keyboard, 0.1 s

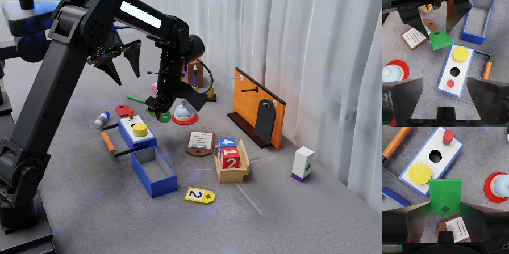R -73 502 887, -17 95 24, 45 -14 88, 43. L -169 431 953, 42 84 -34, -71 7 -70, 59. Camera 611, 0 53 85, 100 0 0

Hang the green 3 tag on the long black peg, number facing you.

R> a6 r3 w6 i1 e2 j2 x10 L> d3 r1 w1 q1
